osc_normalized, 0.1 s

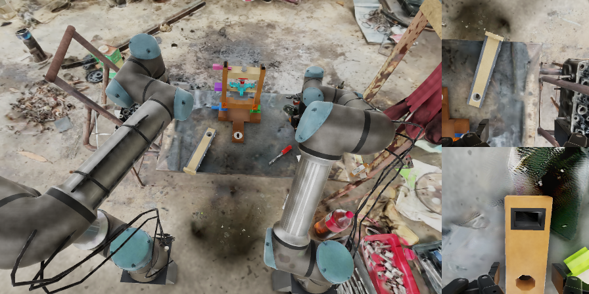R 641 -343 18, -23 -10 -97, 41 -91 0, 66. L 488 270 303, 20 0 -98, -3 100 -1, 82. Camera -135 47 1015, 54 1 -84, 6 -100 2

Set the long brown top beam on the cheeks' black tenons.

[-0.001, 0.001, -0.003, 0.000, 0.000, 0.000, 0.41, 0.000, 0.000, 0.000, 0.000, 0.000, 0.000, -0.88]
